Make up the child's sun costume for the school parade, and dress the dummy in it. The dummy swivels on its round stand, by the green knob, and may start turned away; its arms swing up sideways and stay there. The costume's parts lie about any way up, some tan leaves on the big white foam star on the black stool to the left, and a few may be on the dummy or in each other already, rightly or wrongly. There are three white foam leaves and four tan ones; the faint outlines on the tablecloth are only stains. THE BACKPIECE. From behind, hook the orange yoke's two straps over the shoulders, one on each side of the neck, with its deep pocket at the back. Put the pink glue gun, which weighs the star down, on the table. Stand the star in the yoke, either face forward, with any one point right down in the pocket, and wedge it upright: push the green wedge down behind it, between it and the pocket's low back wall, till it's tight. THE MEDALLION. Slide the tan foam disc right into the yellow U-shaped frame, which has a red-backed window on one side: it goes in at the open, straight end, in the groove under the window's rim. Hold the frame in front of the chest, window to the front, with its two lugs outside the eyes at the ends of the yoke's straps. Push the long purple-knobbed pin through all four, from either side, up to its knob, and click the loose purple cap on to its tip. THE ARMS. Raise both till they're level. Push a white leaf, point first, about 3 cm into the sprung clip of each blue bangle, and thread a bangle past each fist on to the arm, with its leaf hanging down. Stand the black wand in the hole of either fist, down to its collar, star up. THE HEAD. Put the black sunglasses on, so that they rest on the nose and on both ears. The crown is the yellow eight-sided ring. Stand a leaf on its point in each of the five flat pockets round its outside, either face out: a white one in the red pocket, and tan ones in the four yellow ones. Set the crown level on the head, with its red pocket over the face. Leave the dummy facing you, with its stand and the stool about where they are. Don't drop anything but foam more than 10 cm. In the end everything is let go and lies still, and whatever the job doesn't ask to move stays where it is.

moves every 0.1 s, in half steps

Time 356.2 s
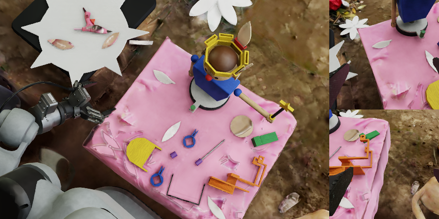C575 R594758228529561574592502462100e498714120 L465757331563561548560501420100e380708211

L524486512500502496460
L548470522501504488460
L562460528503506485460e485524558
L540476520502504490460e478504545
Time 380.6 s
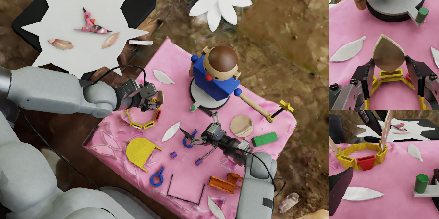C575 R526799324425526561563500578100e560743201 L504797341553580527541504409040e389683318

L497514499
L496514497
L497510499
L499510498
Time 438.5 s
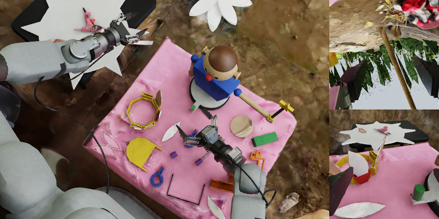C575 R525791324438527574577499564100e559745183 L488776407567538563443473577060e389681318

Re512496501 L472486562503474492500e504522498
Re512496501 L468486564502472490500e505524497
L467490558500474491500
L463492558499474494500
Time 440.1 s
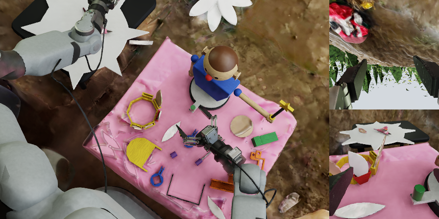C575 R525791324438527574577499564100e561744183 L454773444513533593402494516060e396692320

L439518518493468490500
L459512512495478494500
L459514508495480494500
L438524507493470490500
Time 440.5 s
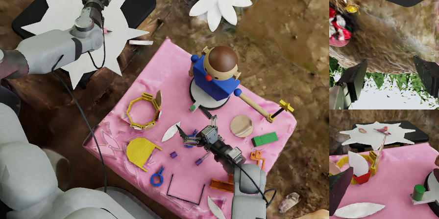C575 R525791324438527574577499564100e561744183 L444776446499537593400500499060e397694320

L454518506495478494500
L455520501494478492500
L440530497490468489500
L458522497495478494500
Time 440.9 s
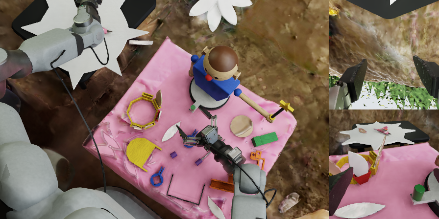C575 R525791324438527574577499564100e561744183 L434780446485542589402505481060e399696320

L462524493492478493500
L445534486487470489500
L440540480486466487500
L442542476487464489500
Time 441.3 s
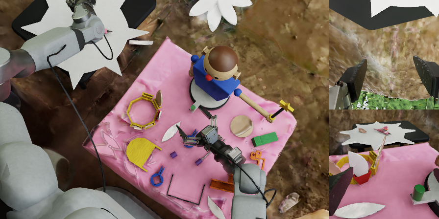C575 R525791324438527574577499564100e561744183 L424787443471551581409510460060e401698320

L449546468485464488500e516528496
L456548462485466488500
L469530475491480491500
L474532471489480492500
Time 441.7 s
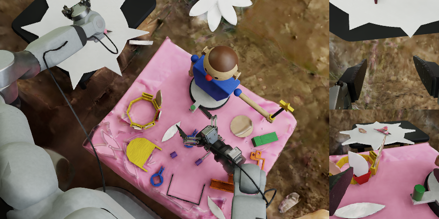C575 R525791324438527574577499564100e561744183 L416794437460560569419512443060e403702320

L470542459486474490500
L477532469489480492500
L480534465489480492500
L477544451486476490500
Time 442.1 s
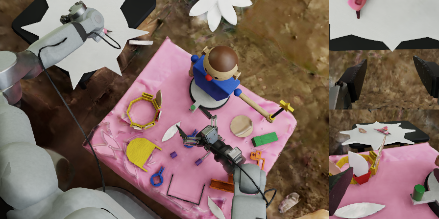C575 R525791324438527574577499564100e561744183 L412801430455569557430512430060e405704320

L483538459487480493500
L482536457487480493500
Re510496502 L482544448485476488500
Re510496502 L482536457488480490500
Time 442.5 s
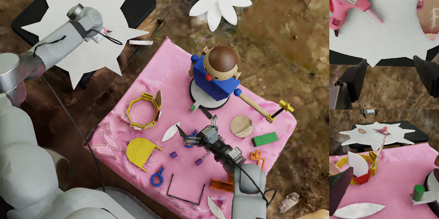C575 R525791324439526574577500564100e561744183 L409808422453576545440510420060e407706319

L480536457487480493500
L484540452486478491500
L484540456486480491500
L489524474493488495500
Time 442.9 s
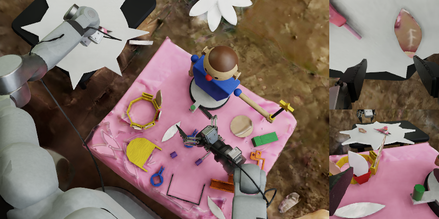C575 R525791324438527574577499564100e562744183 L406815414452582532452506413060e408708319

L491518478494490497500
L493520474493488495500
L492522475493490495500
L493518479494492497500
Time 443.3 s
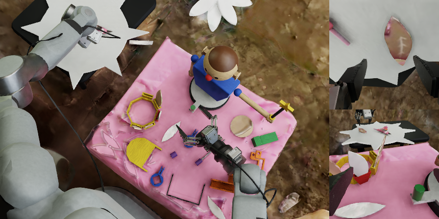C575 R525791324438527574577499564100e562744183 L404818410453584525458504409060e409709319

L494514480495492498500
L498512483496494497500
L498512488496494497500
L495512487496494497500
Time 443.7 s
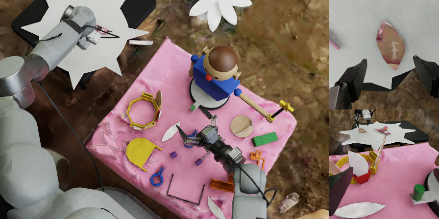C575 R525791324438527574577499564100e562744183 L403820407453586521462502408060e410710319

L497510486496494497500
L498508488496496497500
L499508489
L500506491
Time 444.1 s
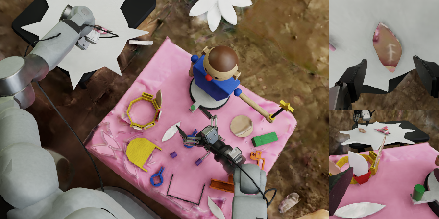C575 R525791324438527574577499564100e562744183 L402821406453586519464501407060e410710319

L502504495
L502504495
L502504495
L502504495
L503504496
L503504496
L503502496
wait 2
L499506498
L496510500
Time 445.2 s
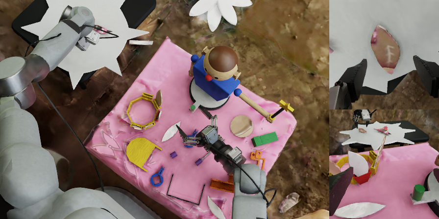C575 R525791324438527574577499564100e562744183 L402822405453586519464501407060e411710319

L495512503
L494510505
L494510505
L493510504
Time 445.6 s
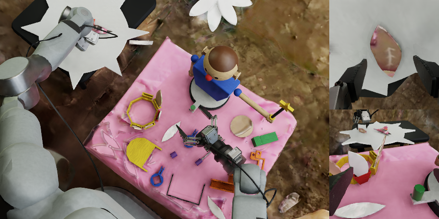C575 R525791324438527574577499564100e562744183 L401824406454587519464501407060e413711319

L493510504500502500500
L493510504
L493510504
L495510503
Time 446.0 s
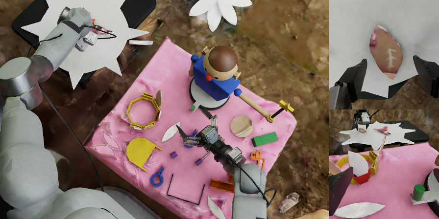C575 R525791324438527574577499564100e562744183 L400826407454587519463501407060e415712319

L493512504
L493510504
L495510503
L495512503500502500500
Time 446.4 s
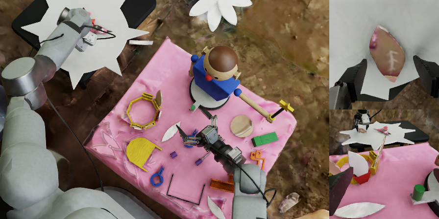C575 R525791324438527574577499564100e562744183 L399828407454587519463501407060e417713319

L496508502
L496508500
L500500500
L500500500
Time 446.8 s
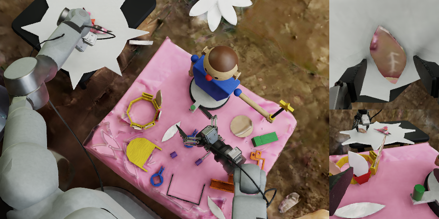C575 R525791324438527574577499564100e562744183 L399829408454587519463501407060e418713320

hold
hold
L497502499500500500460
L497502499500500500460
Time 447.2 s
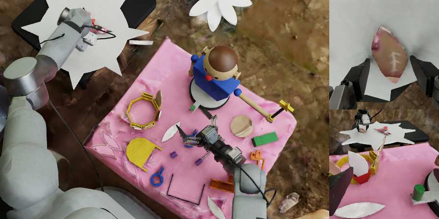C575 R525791324438527574577499564100e562744183 L399829408454587519463501407052e418713320

L498500496500500500460
L498500496500500500462
L499498498500498500462
L499500498500498500462e510502502
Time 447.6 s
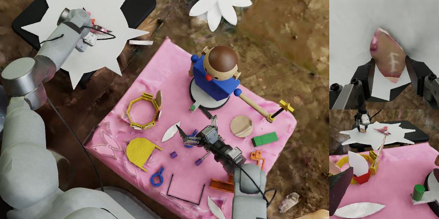C575 R525791324438527574577499564100e562744183 L399828407454587520463501407039e416713319

L497482499
L502466499
L501454502
L502454504
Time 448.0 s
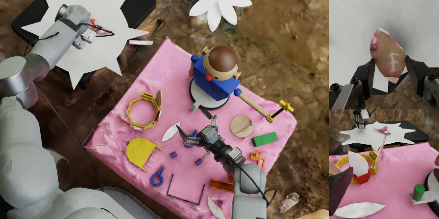C575 R525791324438527574577499564100e562744183 L399823407454587519464501407039e412711319

L504474503
L503492501
hold
hold
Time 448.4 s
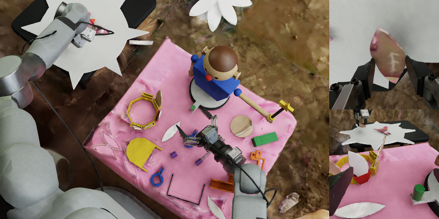C575 R525791324438527574577499564100e562744183 L399820407454587519463501407039e407708318

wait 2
L519488488503502485490
L540476477508506469490
L543466475511508465490
L552470470511508465490
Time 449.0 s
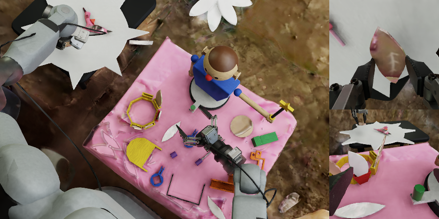C575 R525791324438527574577499564100e562744183 L405816404470592524463512408039e395703313

L556474469511508465490
L549472468511508465490
L549472468511506465490
L546472467511504465490
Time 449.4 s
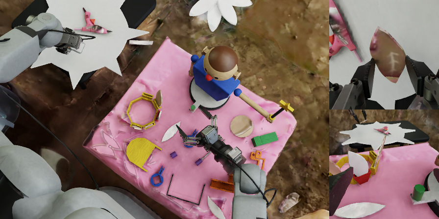C575 R525791324438527574577499564100e562744183 L418809398500594534467532411039e380691306

L549474463509502466490
L546476463508500469490
L549480461507498467490
L549480459507496467490
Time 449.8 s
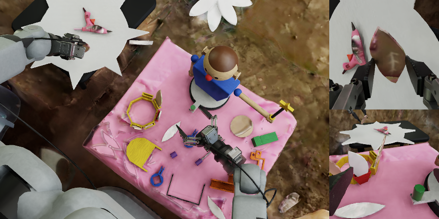C575 R525791324438527574577499564100e562744183 L427804393521589540477544413039e374679303

L547482460507492467490
L547484460505490466490e492462497
L548486457503488467490e496474497
L549486461504486469490
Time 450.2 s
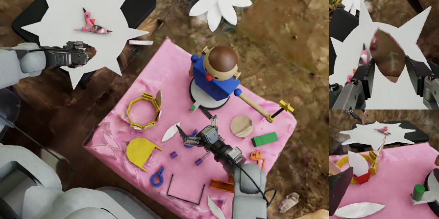C575 R525791324438527574577499564100e562744183 L439799385540578548499552415039e372671303

L553486459502484470490
L555486458501482468490
L556484460502478470490
L557488457500476470490
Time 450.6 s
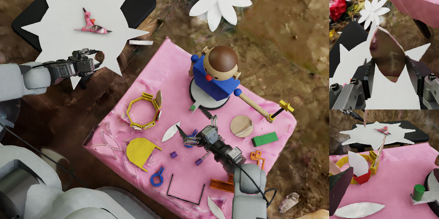C575 R525791324438527574577499564100e562744183 L449795379548567556523552418039e372671301

L560488455497476472490
L560486460497474472490
L561486461498472474490
L560488460495470473490
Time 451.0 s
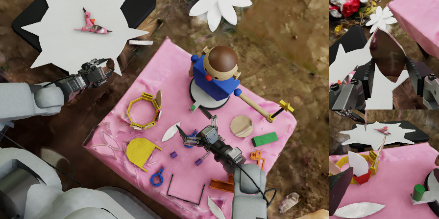C575 R525791324438527574577499564100e562744183 L458794372548560563544546423039e369679296

L564486462494470476490
L565484464493468479490
L568486462492468480490
L568490458490468480490e516606431
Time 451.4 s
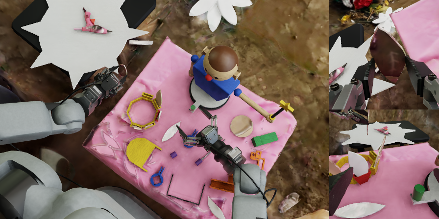C575 R525791324438527574577499564100e562744183 L471792364540557572569533436039e370697285

L567492460491466482490e530614428
L566490463489466483490
L547492478493480490490
L541494479494484492490
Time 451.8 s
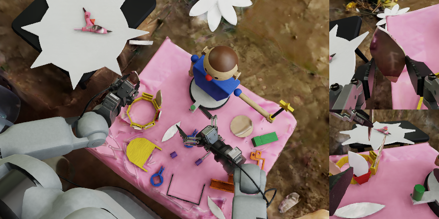C575 R525791324438527574577499564100e562744183 L480791358530559575583523449039e376715274

L536498479494478492490
L546500471491480491490
L530498484495488494490
L522496491497490495490
